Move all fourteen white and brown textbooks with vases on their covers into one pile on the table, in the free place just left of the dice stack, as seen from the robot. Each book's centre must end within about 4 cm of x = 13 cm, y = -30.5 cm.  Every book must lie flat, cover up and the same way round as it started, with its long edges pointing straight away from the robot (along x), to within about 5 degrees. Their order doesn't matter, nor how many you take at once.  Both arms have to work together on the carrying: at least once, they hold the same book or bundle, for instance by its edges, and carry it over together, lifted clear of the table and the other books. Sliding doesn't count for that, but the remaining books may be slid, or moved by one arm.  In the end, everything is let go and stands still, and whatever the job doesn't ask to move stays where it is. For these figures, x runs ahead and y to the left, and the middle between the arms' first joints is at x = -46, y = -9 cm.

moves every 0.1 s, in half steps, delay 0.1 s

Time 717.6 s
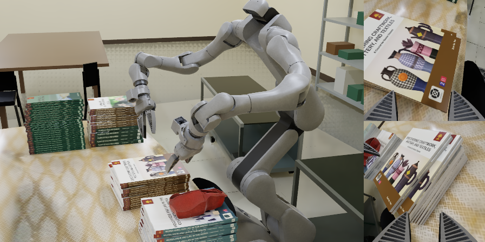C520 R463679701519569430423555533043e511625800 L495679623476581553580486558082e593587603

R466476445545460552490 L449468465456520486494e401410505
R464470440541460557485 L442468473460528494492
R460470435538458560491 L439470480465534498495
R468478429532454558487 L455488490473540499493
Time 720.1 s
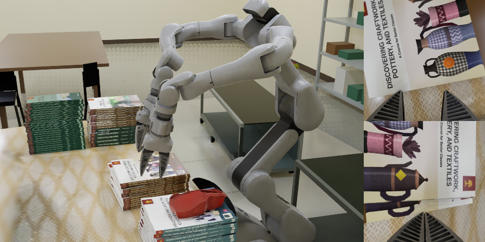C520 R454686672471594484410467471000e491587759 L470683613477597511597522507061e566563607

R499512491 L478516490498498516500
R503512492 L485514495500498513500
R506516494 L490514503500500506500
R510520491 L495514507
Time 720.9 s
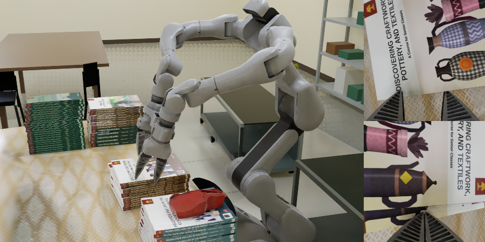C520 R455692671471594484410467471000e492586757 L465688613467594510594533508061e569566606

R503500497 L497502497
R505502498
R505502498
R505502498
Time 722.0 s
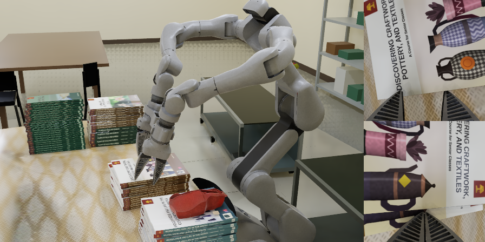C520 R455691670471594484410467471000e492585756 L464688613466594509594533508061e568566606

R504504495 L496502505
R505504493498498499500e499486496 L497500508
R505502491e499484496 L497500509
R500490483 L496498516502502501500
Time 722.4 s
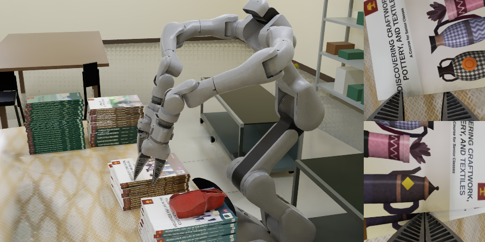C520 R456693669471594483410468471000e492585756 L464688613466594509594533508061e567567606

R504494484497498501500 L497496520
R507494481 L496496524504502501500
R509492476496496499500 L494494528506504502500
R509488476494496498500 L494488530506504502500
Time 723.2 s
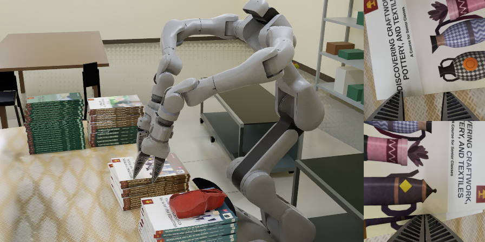C520 R456690669471594484410467471000e492581755 L463686613466594509594533508061e568566606

R509462469494496500500 L494464528506504502500
R512474472494496498500 L496474530506504502500
R513484475494496498500 L495484532506504502500
R513488475494496498500 L495488532506504500500
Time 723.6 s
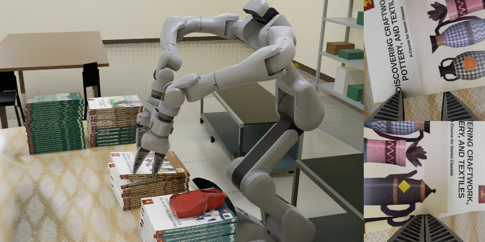C520 R455686668470594483410467470000e491578755 L463683613466594508594534508061e569564606

R512490472494496498500 L496490530506504500500
R512490472494496498500 L494490530506504502500
R512490472494496498500 L494490530506504502500
R512490472494496500500 L494490530506504502500
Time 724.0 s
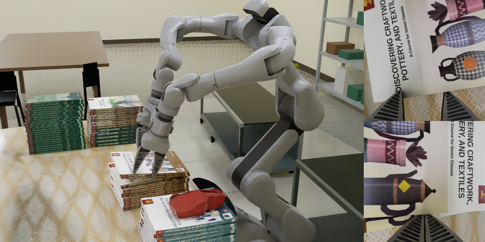C520 R455686669471594483410467470000e491578755 L464682613466594509594533508061e569564606

R510490472494496500500 L494490530506504502500
R512490472494496498500 L494490530506504502500
R512492472 L494490530506504502500
R512490472 L494490530506504502500
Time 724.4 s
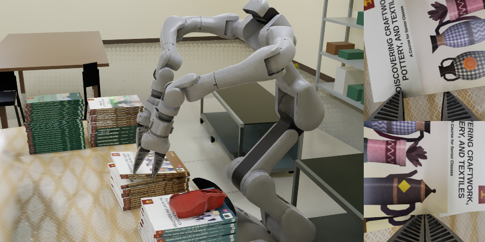C520 R455686669471594483410467470000e491577755 L464682613466594509594533508061e569564606

R510490472496496501500 L494490530506504502500
R510490472496496501500 L494490530506504502500
R509490474494496500500 L494490530506504502500
R509492474494496500500 L493490531506504502500
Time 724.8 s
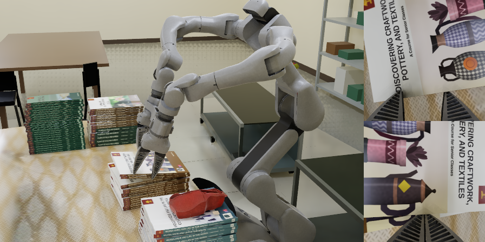C520 R455686668471594484410467470000e491577755 L464682613466594509594533508061e569564606

R503478480494496500500 L490480541506504502500
R498464487494496500500 L484470552506504502500
R490456503492496499500 L478464573506504502500
R488454517492496499500 L478464592506506500500
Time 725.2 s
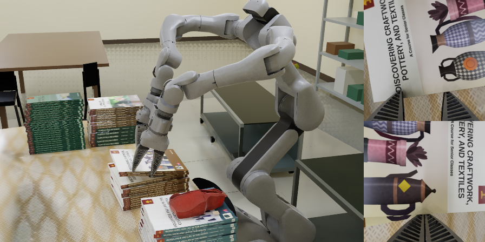C520 R454683671470594483411466470000e490575758 L462680615465593508594534509061e568563606

R478464537492496499500 L472474613507506498500
R472476547492494499500 L469486627507506498500
R466480554492494499500 L467492635504506499500
R463478555491494501500 L464494636504506501500e449518529
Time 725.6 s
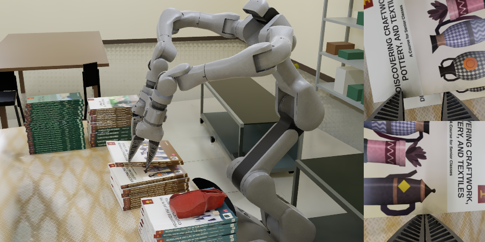C520 R448679685471594483411466470000e487570772 L457677630466594508594533509061e562562610

R463478557491494501500 L463494638506506500500e446522532
R468480554490494499500 L472504637507506498500
R468478552489492500500e511496589 L472502637505506498500
R466478554491492501500e516500586 L468496637504506499500
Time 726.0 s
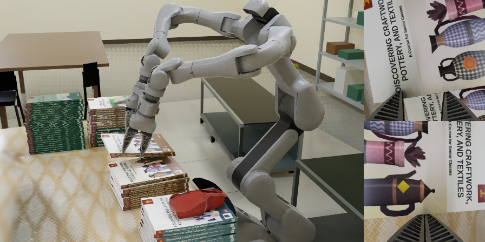C520 R438678704470594482411466470000e487566790 L449676649466594507594534510061e552565616

R474494561492494497500 L465498638506506500500
R478502560493494495500 L466502637506506500500
R484524556495492496500 L470524632506504500500e447538566
R487544553495492496500 L471540628506504500500e450550569
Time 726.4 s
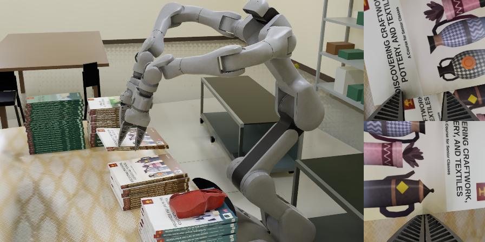C520 R430680723470594482411466469000e491567805 L442678669466594507594533511061e540568628

R493562542493492495500e519544543 L479564618507506498500
R494574534493494495500e518554534 L479570612507508498500
R497582533493494495500 L478570609506508500500
R497580533495494496500 L475570610506506502500
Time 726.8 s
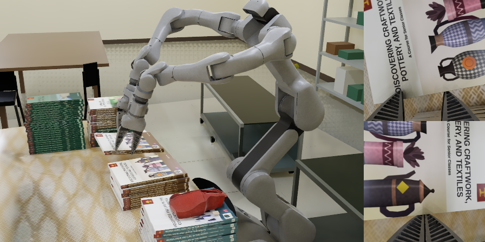C520 R424693739471594482411466468000e495574814 L436691684467594508594532512061e532578642

R501576528495494496500 L479566605506506502500
R499568521495492496500 L482560598506508502500
R505560504495492496500 L487550578506508502500
R510554491495494496500 L493544561506506500500
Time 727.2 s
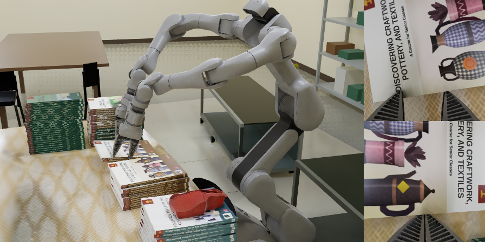C520 R421707750471594482411467468000e497580816 L432703695466594507594533513061e528586655

R509538474494494498500e503536492 L495534543506506502500
R504524465494494500500e501530492 L494524534504506501500
R511514468494496498500 L498510535504506501500
R513504469494494498500 L502500537506506502500e501508503
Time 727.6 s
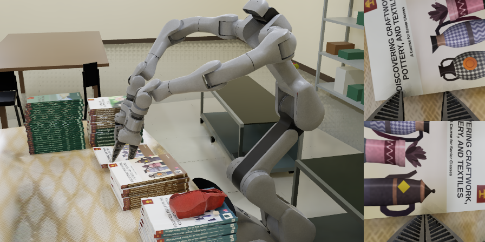C520 R419715752471594482411467467000e497587815 L430712698466594507593533513061e527590663

R510496465494494500500 L501496534506506502500
R511494464494494500500 L501494532506506500500
R510494465494494498500 L501492534504506499500
R512496466494494498500 L501492534504506499500
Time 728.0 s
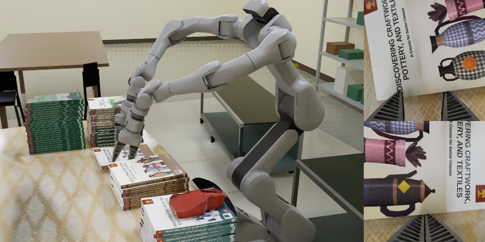C520 R419716752471594482411467467000e497587815 L430712698465594507593533513061e528591663

R512496466494494498500 L499492533506506502500
R512494466494494498500 L499492532506506502500
R512494466494494498500 L499492533506506502500
R512496466494494498500 L499492533504506501500
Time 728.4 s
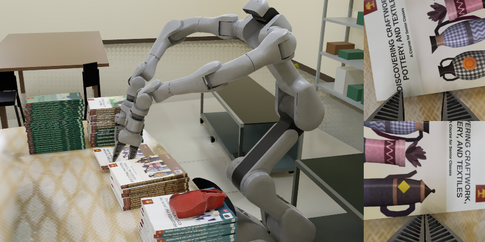C520 R419716753471594482411467467000e497587815 L431712698466594508593533512061e528591663

R512496466494494498500 L499492533504506501500
R512494466494494498500 L499492533506504502500
R513494464494494498500 L499492532506504500500
R511500474496496499500 L501498522504504499500
R509506486498498499500 L502504513
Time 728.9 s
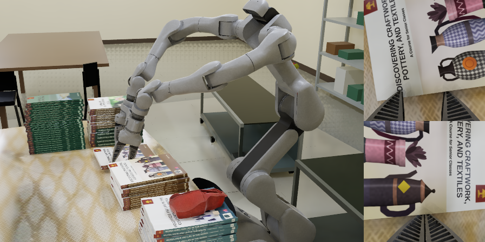C520 R419716753471594482411467467000e497587815 L430712698465593507593534512061e528591663

R505508498500500500500 L505504504503504499500
R502506507 L506504494501502498500
R500496511 L507496492
R497488514 L507488492
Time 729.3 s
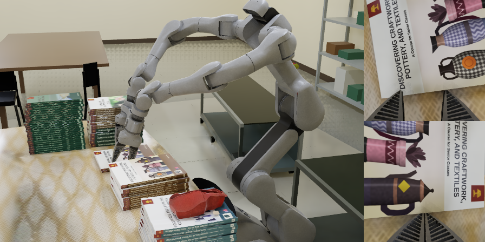C520 R420717752471594482411467467000e497587815 L430713697465593508593534511061e528591663

R497464508 L506464494
R497444503 L505444498
R497418497 L505416491
R499402491 L509402482
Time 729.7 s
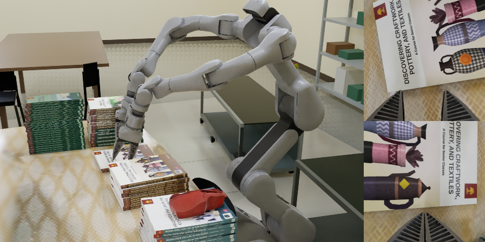C520 R421709753473594481411468467000e498583818 L431705696466594508594533511061e528587656

R504398470e505470515 L513400458
R508406454e501476504 L521408442
R524432428 L532430412502496501504e541470402
R533450408 L541448391e557482395
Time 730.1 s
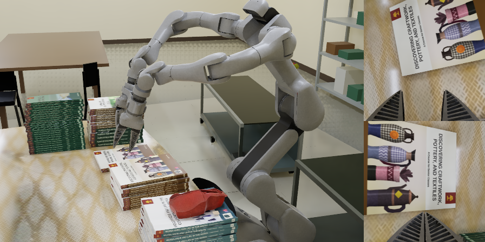C520 R423692746472594482411467467000e498577819 L435687688466593509594533511062e532578642

R542472390500496500500 L551478370501496498508
R544490384 L552494368501498498506
R549504382e468532425 L550496365502498501508
R553508383500496500500e473540420 L552498366502498501506
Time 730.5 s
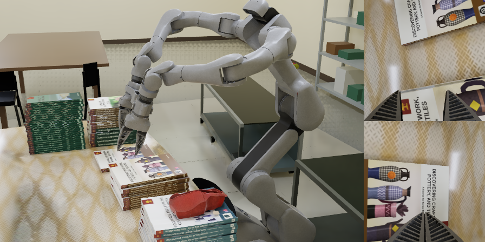C520 R430685723472594480412466467000e492576808 L443683664465593509593533513069e544575623

R561518390 L555500365501498498508
R558512385 L557500365501498498506e584504443
R549506386503496499500 L551498374503498499507e581506452
R549508392 L560512381503498497505
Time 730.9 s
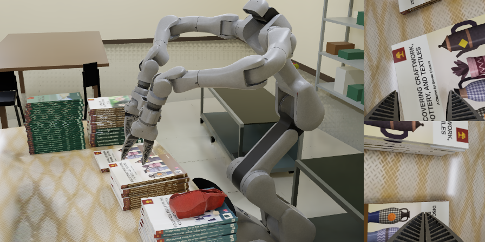C520 R440686700472594480412467466000e488582791 L452681637464593510593534515078e560574611

R542504407e504534418 L550510397501498498506
R537506422500498500500e507530432 L538502412
R529510449 L529500438
R520504461 L521500454501498498500
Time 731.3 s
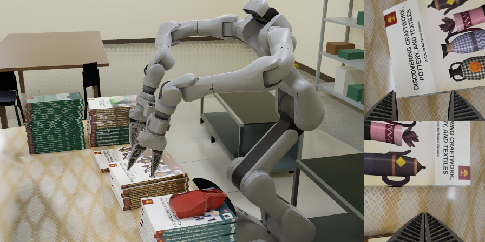C520 R446686683473594480413467464000e488586776 L460682620465593510593533516083e570573606

R509500480 L512502479
R504502495 L506502494
L506500502
L506500502
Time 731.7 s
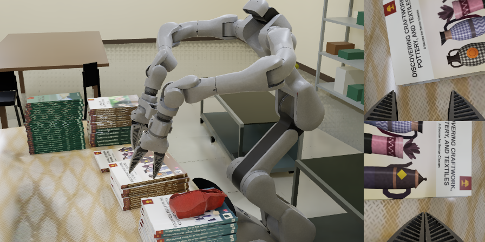C520 R449686678473594479413467464000e488587771 L462682614465593509593533517083e572573605

L505500504
L502500505
L501500504
L501500504
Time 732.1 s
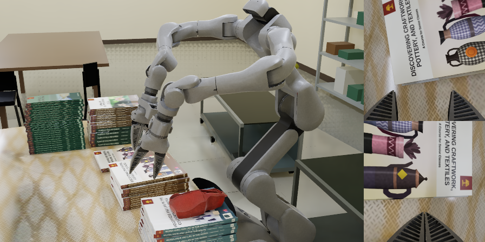C520 R449687679473594480413467464000e489588771 L463682614465593510593533517083e572573605

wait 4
R501510496 L499510502
R505522493 L501520504
R506538494 L499538502
R504548495 L500550500
R504542495 L501544498
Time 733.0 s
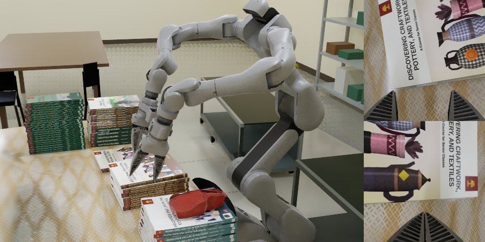C520 R449691678473594480412467465000e489590770 L462687615465593510593533517083e571574605

R504534495 L501534498
R503524492 L498524499
R503520492 L497520501
R503512492 L496514499
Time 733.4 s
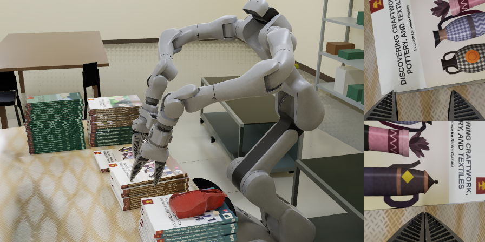C520 R450697677473594480412467465000e491594769 L462692617466593511593532517083e570577606

R503508492 L497512497
R500504494 L496508492
R499502496e497492501 L499506491
Re497492501 L499506491
